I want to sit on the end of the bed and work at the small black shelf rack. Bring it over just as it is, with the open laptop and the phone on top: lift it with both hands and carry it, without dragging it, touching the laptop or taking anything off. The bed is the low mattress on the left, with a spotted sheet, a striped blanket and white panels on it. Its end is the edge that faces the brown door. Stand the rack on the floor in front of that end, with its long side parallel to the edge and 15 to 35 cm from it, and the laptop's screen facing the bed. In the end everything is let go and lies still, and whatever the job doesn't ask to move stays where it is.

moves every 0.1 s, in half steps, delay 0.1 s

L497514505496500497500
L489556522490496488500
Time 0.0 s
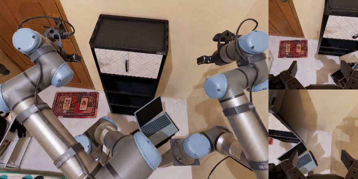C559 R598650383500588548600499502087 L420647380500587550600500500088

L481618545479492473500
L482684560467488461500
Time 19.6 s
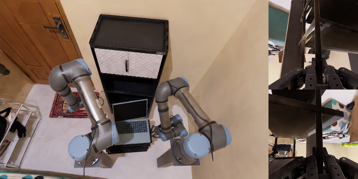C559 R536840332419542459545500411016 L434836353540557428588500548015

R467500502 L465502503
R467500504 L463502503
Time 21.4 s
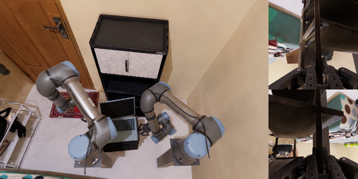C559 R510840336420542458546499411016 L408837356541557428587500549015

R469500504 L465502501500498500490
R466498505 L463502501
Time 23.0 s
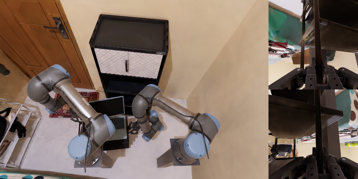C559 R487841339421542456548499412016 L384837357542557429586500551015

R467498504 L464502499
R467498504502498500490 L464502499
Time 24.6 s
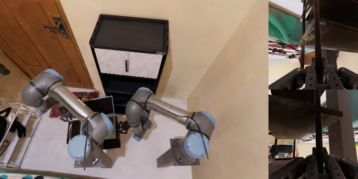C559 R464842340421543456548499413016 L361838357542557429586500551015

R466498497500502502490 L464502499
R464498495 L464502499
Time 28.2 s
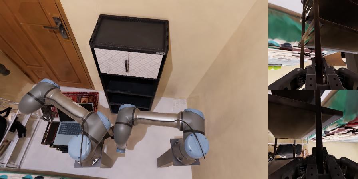C559 R414844322415543470533500406016 L316840357530557424593499536015

R486504489 L486506497
R488506489500502502490 L486508497500504500490
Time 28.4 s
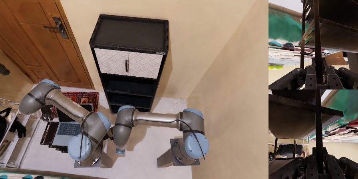C559 R413844321414543471532500405016 L315840356529557423593500535015

R482508486 L484512499
R486508487500504502490 L486510497
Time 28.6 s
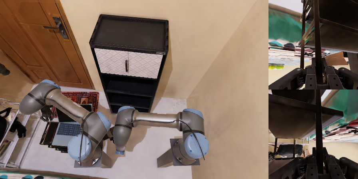C559 R411845320414543472531500405016 L314841356529557423594499534015

R486506489 L486508497500502502490
R488506489 L489508496
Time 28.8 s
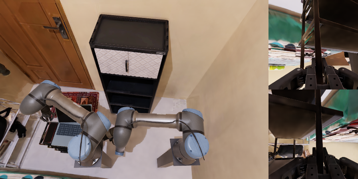C559 R410846319414543473530500405016 L313842356528557423594499534015

R491504492 L488508498
R495506495 L492510498500502500490
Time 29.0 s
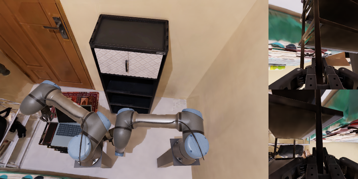C559 R409847318414543473530500405016 L312843356528557422594500533015

R497508495 L495510497
R498510498 L495512497
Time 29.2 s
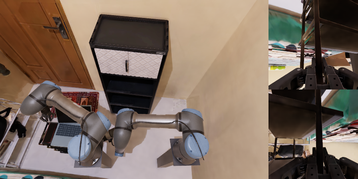C559 R409847318414543473530500405016 L312843356527557422594500533015

R498510498500502500490 L494510499
R500508498 L496510499
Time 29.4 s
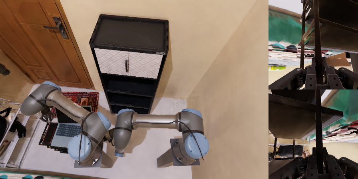C559 R408848318414543473530500405016 L312844356527557422594500533015

R498506498 L496508499
R500506498 L496508497
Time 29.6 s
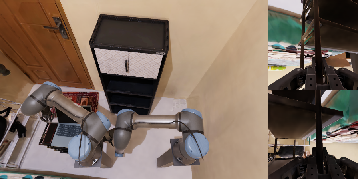C559 R408849318414543474529500404016 L312845356527557422594500533015

R498506498 L495508497
R500504498 L495506497
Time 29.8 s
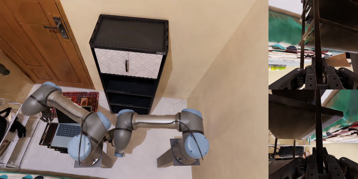C559 R408850318414543474529500404016 L312846356527557422594500533015

R500504498 L494506499
R500504498 L496506499
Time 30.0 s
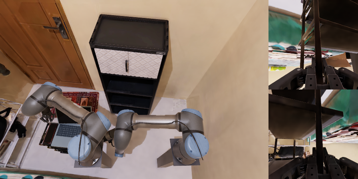C559 R408850318414543474529500404016 L311846356527557422594500533015

R500506498 L496506499
R500506498 L496506499
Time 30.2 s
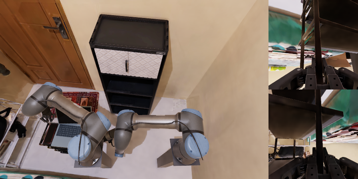C559 R408851318414543474529500404016 L311847356527557422594500533015

R500504498 L496506499
R500504498 L496506499
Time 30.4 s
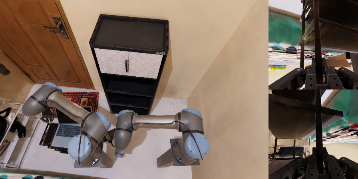C559 R408851318414543474529500404016 L311847356527557422594500533015

R498504498 L496506499
R498504498 L494506499
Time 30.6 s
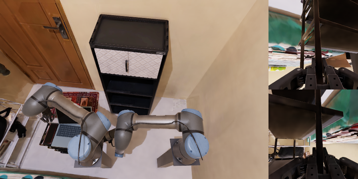C559 R408852318414543474529500404016 L311848356527557422594500533015

R498504498 L495506497
L496504497
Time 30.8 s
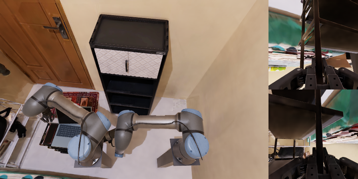C559 R408852318414543474529500404016 L311848356527557422594500533015

L496502497
hold
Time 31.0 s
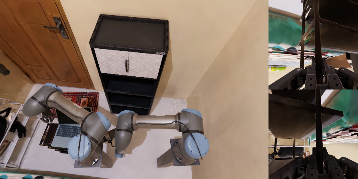C559 R407852317414543474529500404016 L311848356527557422594500533015

hold
hold
hold
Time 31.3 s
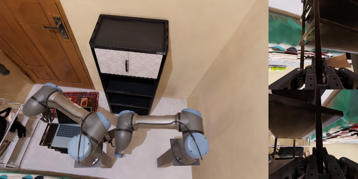C559 R407852317413543474529500404016 L311849356527557422594500533015

hold
hold
R502500500500500500535 L498500500500502500536
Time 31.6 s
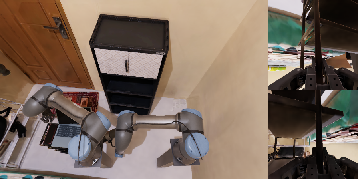C559 R408852317413543474529500404016 L311849356527557422594500533015

R502502500500500500535 L498500500500502500536
R502502500500500500535 L498500502500502500536
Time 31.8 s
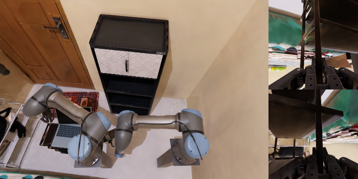C559 R408852317413542474529500404032 L310849356526557422595500532031

R502502500500500500525 L504500503500500500526
R510498502500500500512 L500494512500500500514
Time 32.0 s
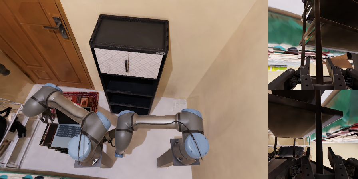C559 R408852317413542474529500404050 L310848356526557422595500532049

R515496505 L498488520
R521492506 L493482527
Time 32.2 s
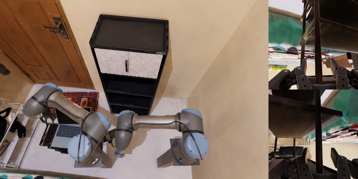C559 R409852318413543474529500404051 L310847358526557422595500532051

R517486507 L495484525
R515486505 L493486523
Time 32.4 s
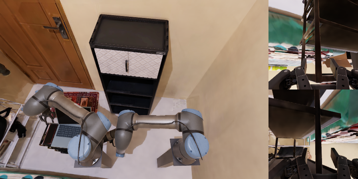C559 R411851318413543474529500404051 L309846360526557422595500532051

R515488507 L496486522
R515488507 L495486524
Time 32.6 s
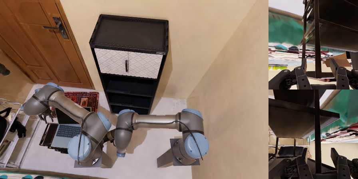C559 R413851319413543474529500404051 L308844362526557422595500532051

R519486508 L495484525
R517486507 L493484527
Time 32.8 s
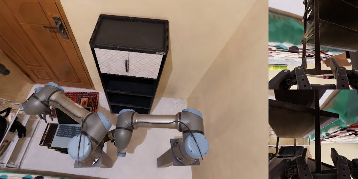C559 R414850319413543474529500404051 L308842364526557422595500532051

R519486508 L493484525
R517486507 L493486525
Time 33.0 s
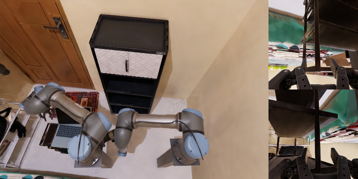C559 R416849320413543474529500404051 L307841366526557422595500532051

R517486507 L496486522
R509488504 L499492516
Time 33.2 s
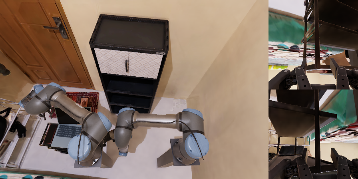C559 R418848320413543474529500404051 L306839369526557422595500532051

R507482504 L500486512
R505474503 L500480510
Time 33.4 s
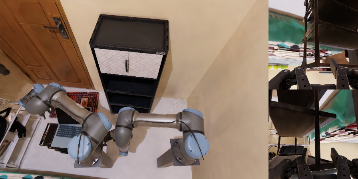C559 R419847320413543474529500404051 L306838370526557422595500532051

R507466504 L498470510
R507466505 L496464511
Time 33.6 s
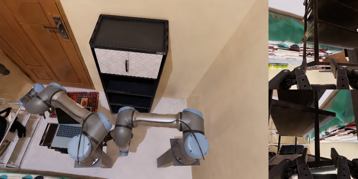C559 R420845321413543474529500404051 L306836370526556422595500532051

R509466504 L496466511
R509466506 L498466512
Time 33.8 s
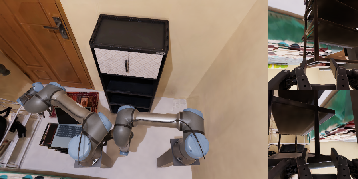C559 R421842321413543474529500404051 L306833371526556422595500532051

R507466504 L496466511
R503474505 L496474509
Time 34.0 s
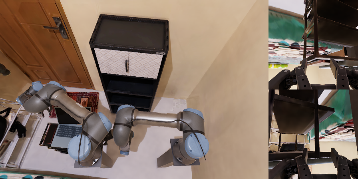C559 R422839321413543474529500404051 L305830372526556422595500532051

R502486502 L499486506
R500494502 L500496502
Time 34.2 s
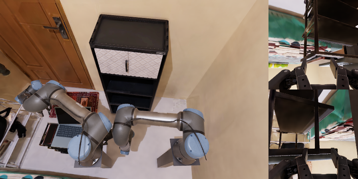C559 R422838322413543474529500404051 L305829372526556422595500532051

L500496502
hold
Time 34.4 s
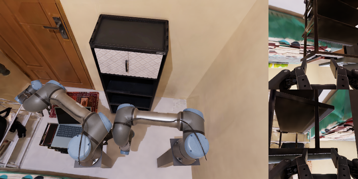C559 R422838322413542474529500404051 L305829373526556422595500532051

R498496500
R498496500
R498498500
hold
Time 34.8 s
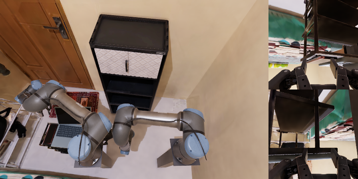C559 R422838322413542474529500404051 L305828373526557422595500532051

hold
hold
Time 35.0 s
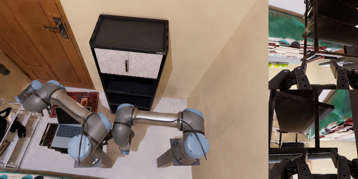C559 R422838322413542474529500404051 L305828373526557422595500532051

hold
hold
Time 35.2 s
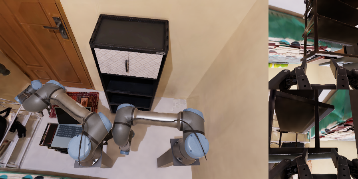C559 R422837322413542474529500404051 L305828373526557422595500532051

hold
hold
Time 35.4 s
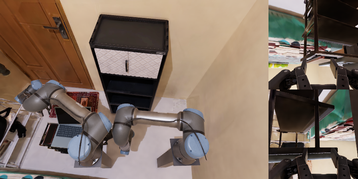C559 R422837322413542474529500404051 L305828373526557422595500532051

hold
hold
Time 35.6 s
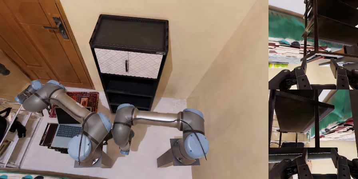C559 R422837322413542474529500404051 L305828373526557422595500532051

hold
hold
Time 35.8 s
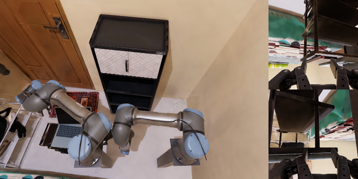C559 R422837322413542474529500404051 L305828373526557422595500532051

done
